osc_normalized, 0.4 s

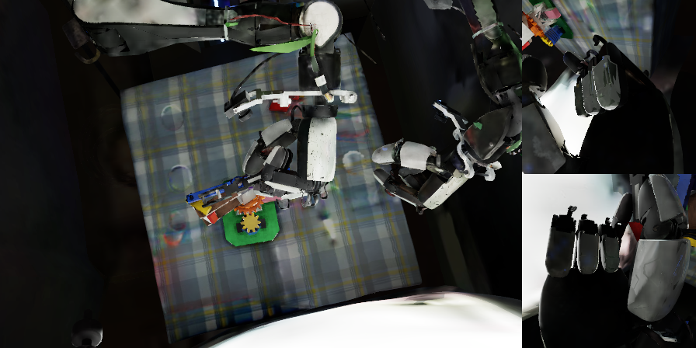R 508 -23 277, 8 -47 -88, -99 -14 -1, 11, tips 39 92 69, 40 54 75, 22 77 8, 37 76 -6, 51 75 -20. L 512 194 145, -7 -99 -10, 51 5 -86, 23, tips 45 -94 67, 42 -43 69, 27 -70 9, 41 -69 -5, 55 -66 -17. Camera 666 -52 1104, -19 5 -98, 23 97 0

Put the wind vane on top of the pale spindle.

[-0.057, -0.028, -0.002, -0.019, -0.068, -0.170, 1.00, 0.000, 0.000, 0.000, 0.000, 0.000, 0.000, 0.000, 0.000, 0.000, 0.000, 0.000, 0.000, 0.000, 0.000, 0.000, 0.000, 0.000, 0.000, 0.000, 0.000, 0.000, 0.38, 0.000, 0.000, 0.000, 0.000, 0.000, 0.000, 0.000, 0.000, 0.000, 0.000, 0.000, 0.000, 0.000, 0.000, 0.000]
